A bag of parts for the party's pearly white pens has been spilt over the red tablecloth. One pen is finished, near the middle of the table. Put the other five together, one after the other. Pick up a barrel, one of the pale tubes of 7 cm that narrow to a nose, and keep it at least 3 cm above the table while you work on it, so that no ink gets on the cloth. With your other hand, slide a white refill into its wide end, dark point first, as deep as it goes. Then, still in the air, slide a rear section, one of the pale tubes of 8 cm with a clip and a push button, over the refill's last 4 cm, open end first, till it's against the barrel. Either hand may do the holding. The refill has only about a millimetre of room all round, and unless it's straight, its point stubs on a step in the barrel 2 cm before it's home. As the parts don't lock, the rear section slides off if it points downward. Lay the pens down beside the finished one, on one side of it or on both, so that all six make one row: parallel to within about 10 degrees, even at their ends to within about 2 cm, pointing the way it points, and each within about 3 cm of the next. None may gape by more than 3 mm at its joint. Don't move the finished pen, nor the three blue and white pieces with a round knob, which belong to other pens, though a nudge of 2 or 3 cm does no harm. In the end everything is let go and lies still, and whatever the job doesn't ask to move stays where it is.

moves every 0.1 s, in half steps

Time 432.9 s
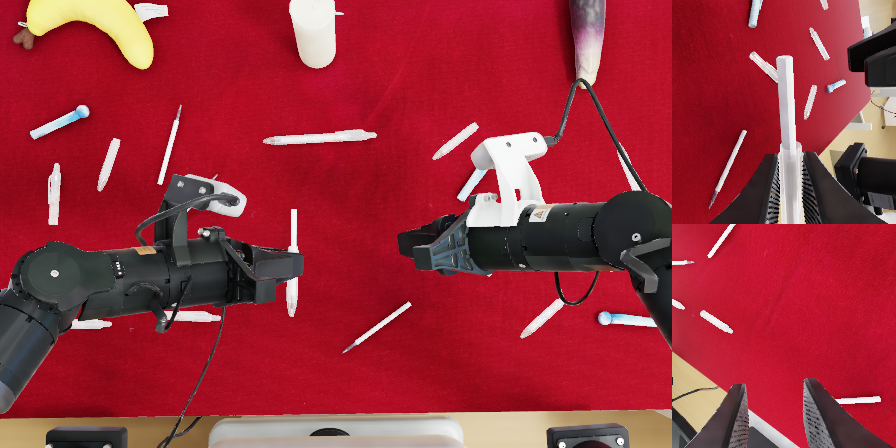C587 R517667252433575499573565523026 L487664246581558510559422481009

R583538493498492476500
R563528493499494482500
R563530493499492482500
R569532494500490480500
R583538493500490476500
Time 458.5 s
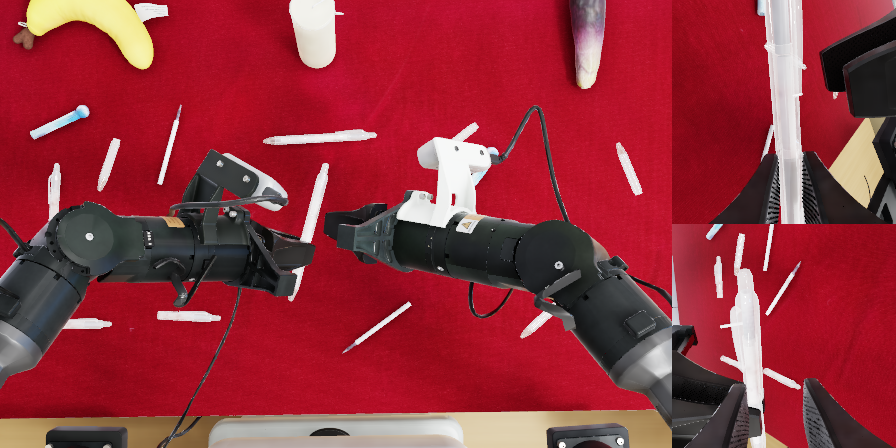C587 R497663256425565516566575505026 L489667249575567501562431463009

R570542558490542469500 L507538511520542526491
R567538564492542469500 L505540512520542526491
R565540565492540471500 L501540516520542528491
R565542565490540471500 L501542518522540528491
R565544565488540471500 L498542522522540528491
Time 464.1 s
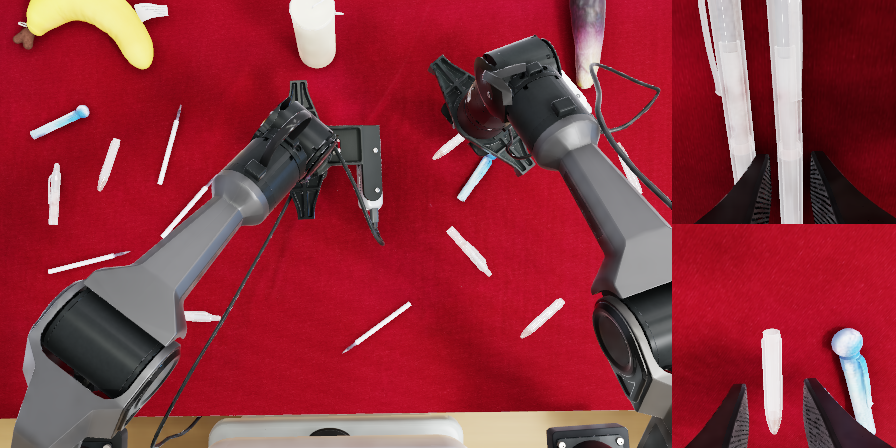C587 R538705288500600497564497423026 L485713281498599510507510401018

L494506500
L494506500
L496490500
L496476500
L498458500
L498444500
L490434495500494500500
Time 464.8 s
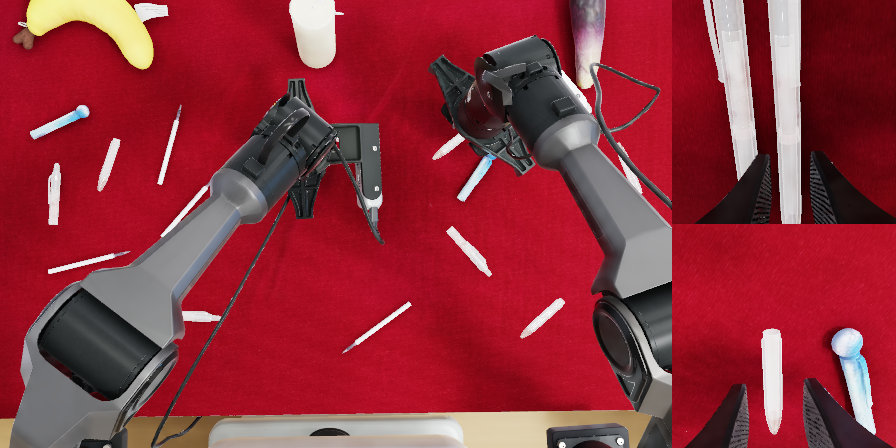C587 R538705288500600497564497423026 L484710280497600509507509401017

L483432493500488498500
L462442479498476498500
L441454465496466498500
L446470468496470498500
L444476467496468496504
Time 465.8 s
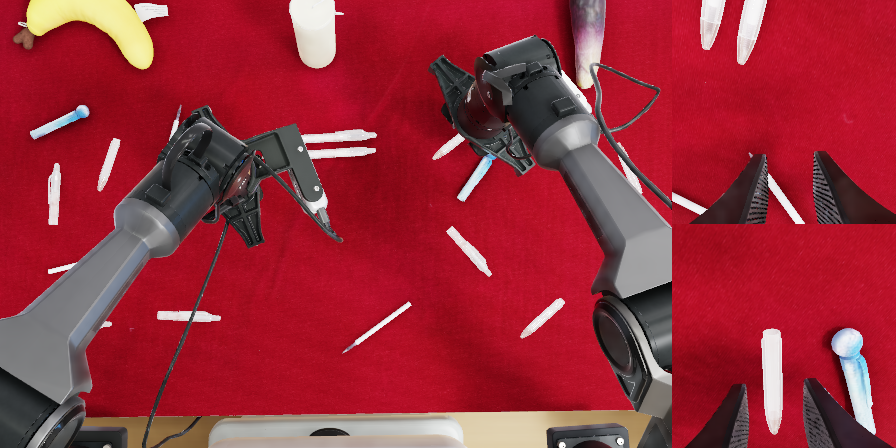C587 R538705288500600497564497423026 L463700268494600502542504409020

L448488470500466494500
L442490467500462494500
L454490472500470494500
L452494472500468494500
L452498474500468494500
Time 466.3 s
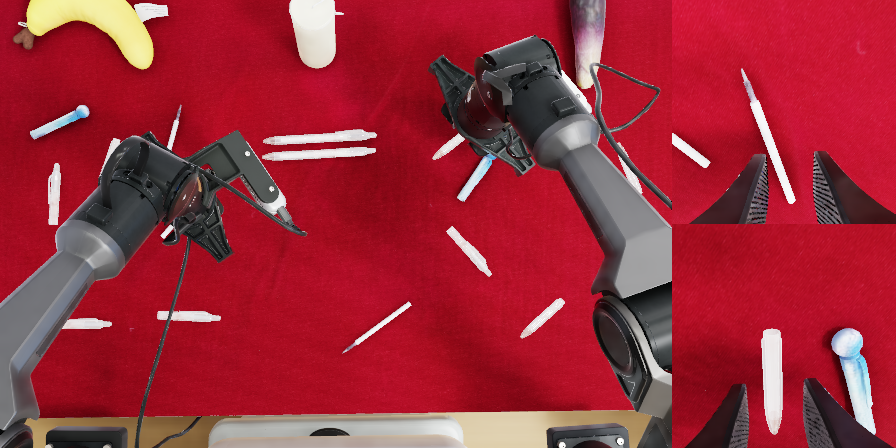C587 R538705288500600497564497423026 L452700262495600499559502420020

L454498472500468494500
L460504477500472494500
L469506483502476494500
L477506486502480496500
L483504491502482496500
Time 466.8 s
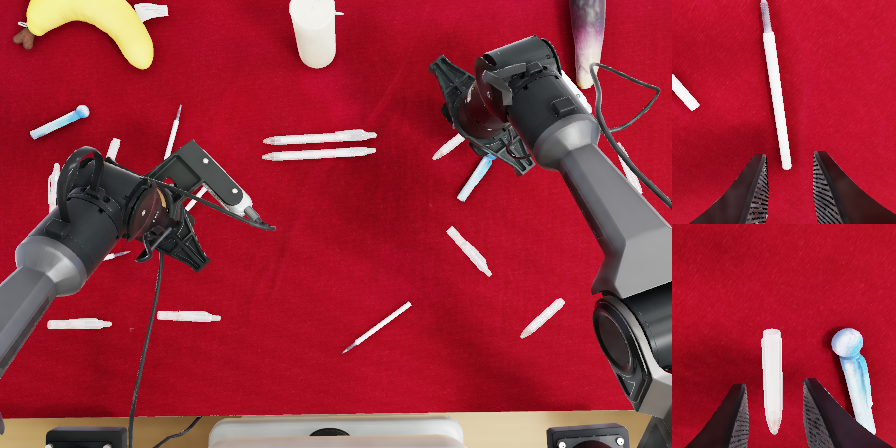C587 R538705288500600497564497423026 L444703257497600497572500430020

L489502493502484496500
L492504495502488496500
L496506498502490496500
L498508500502492496500
L500510498502494496500
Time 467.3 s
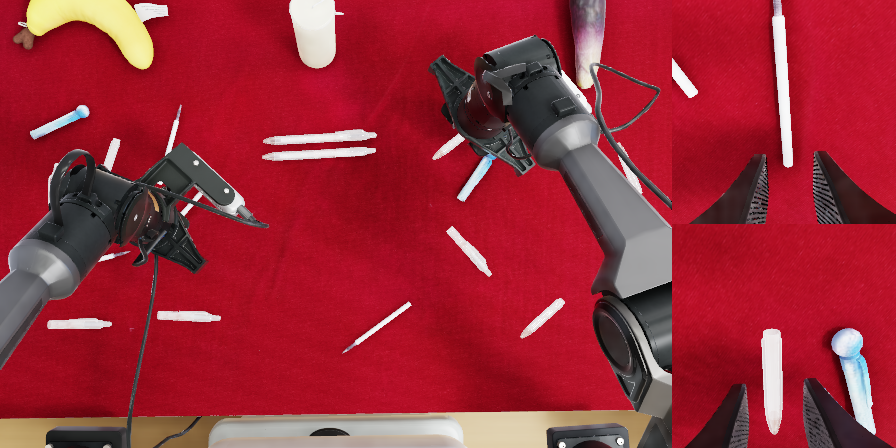C587 R538705288500600497564497423026 L442704257498600498575500434020

L500508498502494498500
L502506496
L502502498
hold
hold
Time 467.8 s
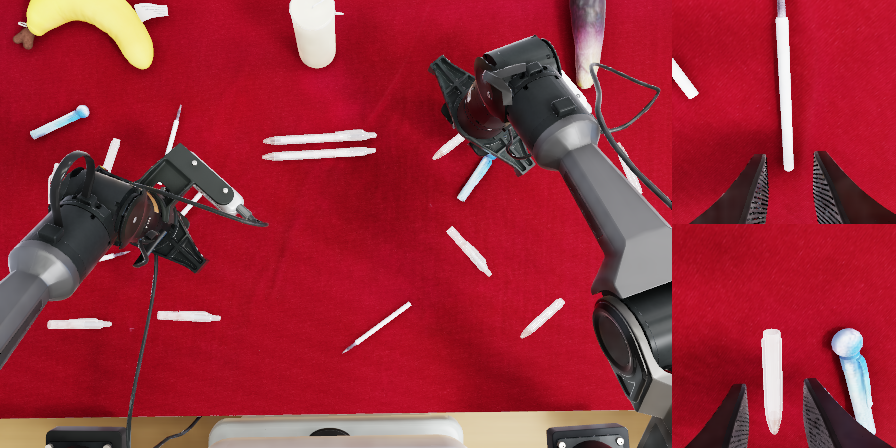C587 R538705288500600497564497423026 L442705257498600499576500435020

R502512500 L498514498
R502524500 L498526498
R504534500 L498534498
R506540498 L498536498500498498500
R506540495 L500532498
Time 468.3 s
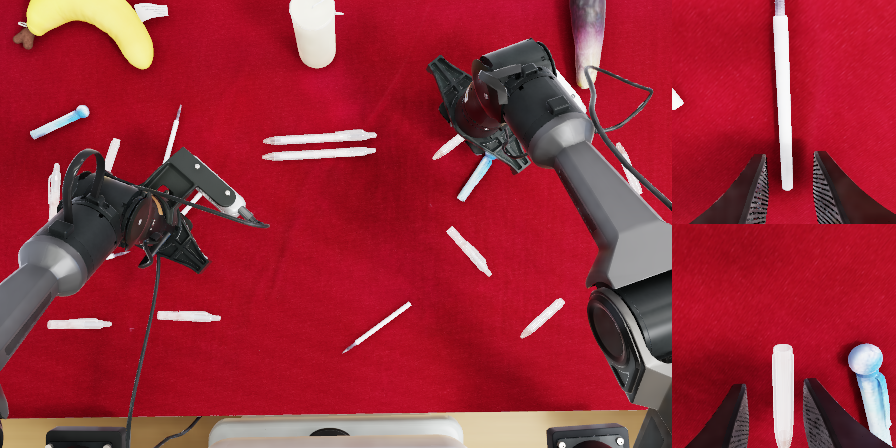C587 R537709289500600498564499423026 L442710256499600498576500435020

R507536493 L500528500
R505528490 L500520500
R505520490 L500514500
R505514490 L500508500
R505510490 L500506500
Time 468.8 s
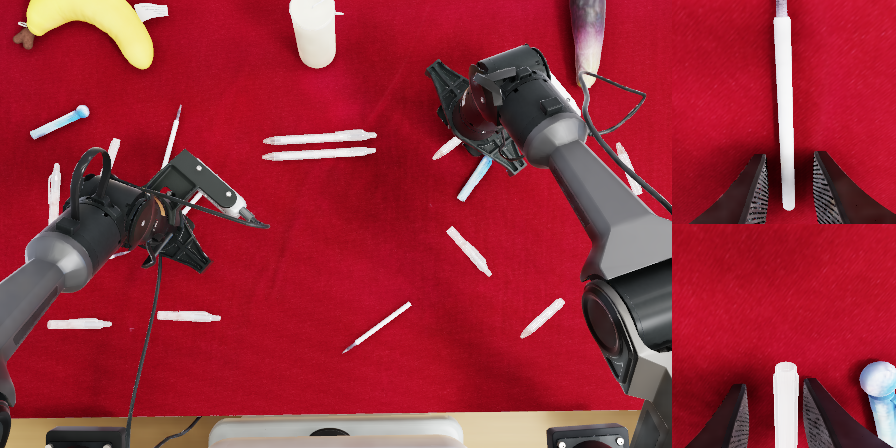C587 R537713289499600498564499423026 L442713256499600499577500436020

R507506491 L502504498
R507506491 L500502500
R505504492
R505502492
R504502494498502498474 L500502500500498500479
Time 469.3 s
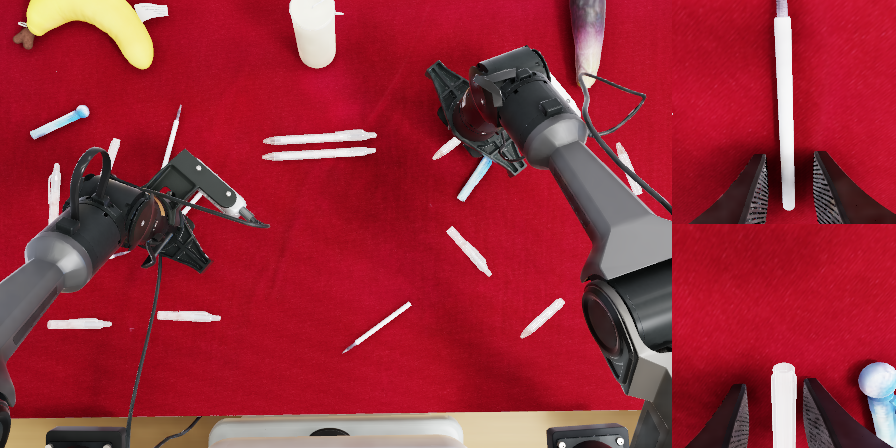C587 R538713289500600498564499423019 L442713256499600499577500436015

R504502494498502498474 L500502498500498500479
R502502498500502500488 L500502498500500500490
R500502498500500500491 L500500498498500500495
R500502498500500500491 L500500498498500500495
R500502498500500500491 L500500498500500500495
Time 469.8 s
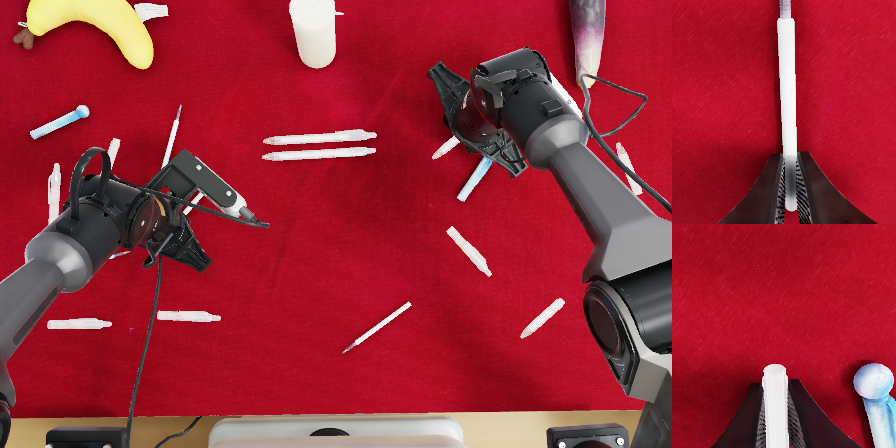C587 R538713289500600498563499423010 L442713256499600499577500436005

R497484490498494504491 L500482498502506504495
R493464481495488508491 L500462500505514506495
R489452465493474513491 L502446502509526511495
R480438454492466521491 L508432505515538515495
R479450468496474520491 L508448503511532513495
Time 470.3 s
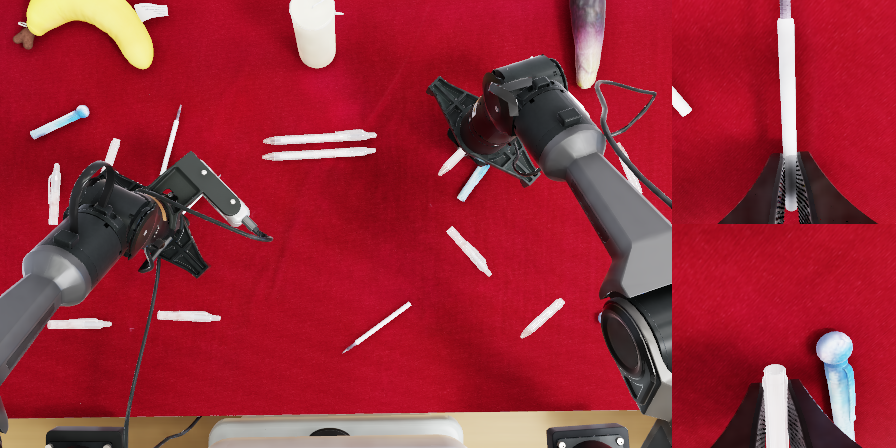C587 R538709283497600494571498430010 L443708257496600503571505430005

R483466485499484514491 L504466502507520509495
R488480499501494508491 L500480500504510504496
R492484503 L500484500502506502496
R492484503 L502486500
R492482505 L502486500
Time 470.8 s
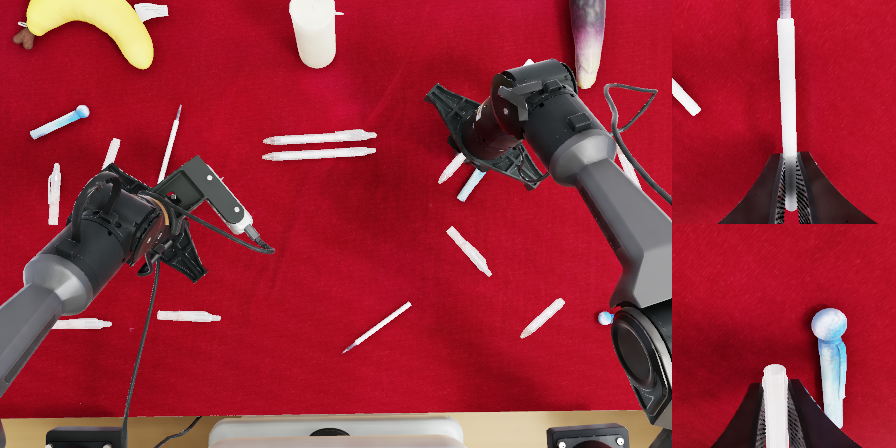C587 R537707281492599493576501435010 L443705257493600506565509425005

R492486503 L502488500
R494490504 L500492502
R496494504 L500496502
R498496504
R498496504
R498496504
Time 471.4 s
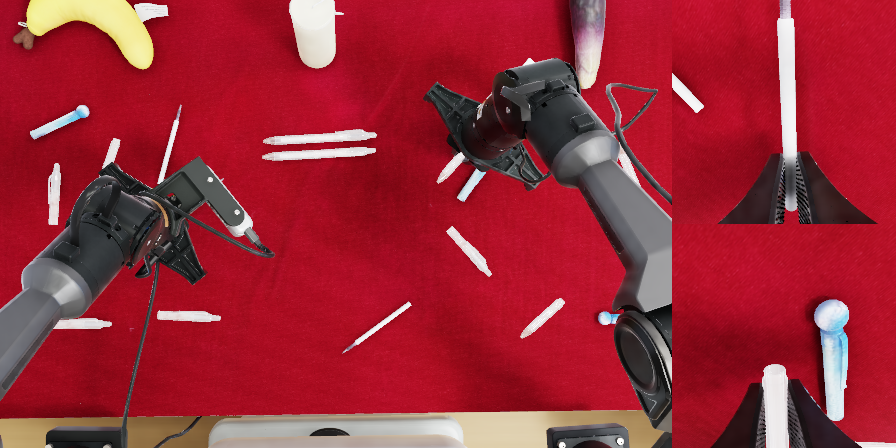C587 R536705281491599493576502435010 L443704257493600506564509424005

R498498504
hold
hold
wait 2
R493488481497488508491 L509480507508514505496
R487476463497474516491 L517464511513528509496
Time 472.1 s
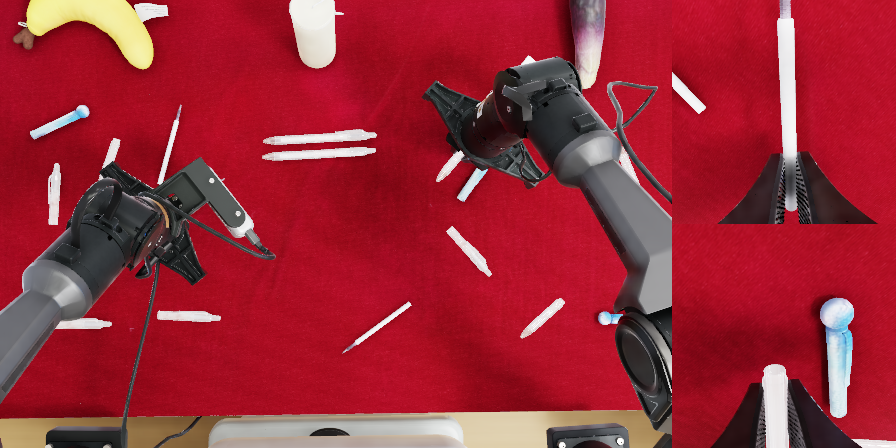C587 R535704281489599493578505437010 L444703257492599508561511422005

R482468446498464524491 L527454516519538512496
R483470438498460528491 L532452521521542512496
R483472438500460528491 L538458523521542510496
R483474440502460528491 L542460525521544510496
R480474444506460529491 L544464526523544508496
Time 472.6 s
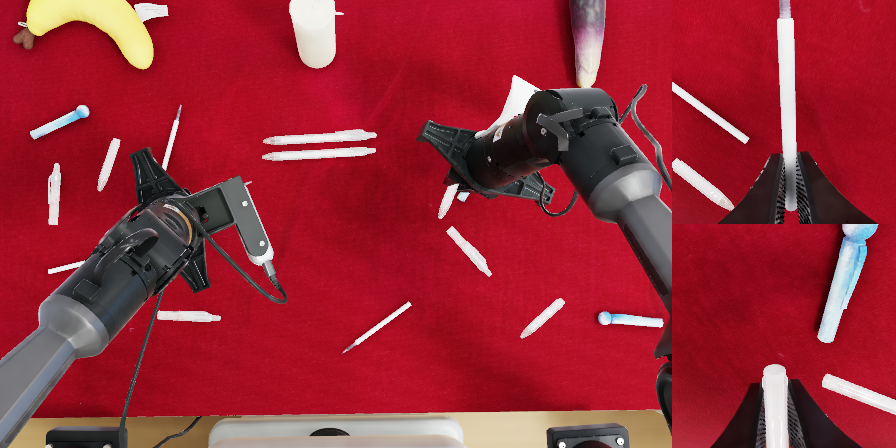C587 R532696270473595488589521460010 L450694261489596524534527410005

R480474446508462531491 L548466528524544506496
R480474448512464531491 L552470530526544504496
R480474450514464531491 L556472531526544502496
R482474452518466530491 L558474533526544500496
R481474456522468530491 L558474531526544498496
